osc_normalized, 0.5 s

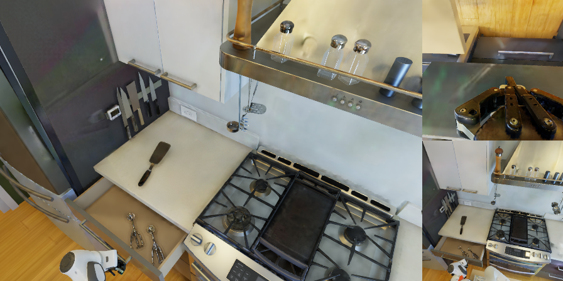R 146 402 -121, 44 -8 -89, 3 100 -7, 0. Camera -29 -202 1164, 59 40 -70, 57 -82 0

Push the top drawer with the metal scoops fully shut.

[0.396, -0.007, 0.003, -0.003, -0.001, -0.004, 1.00]
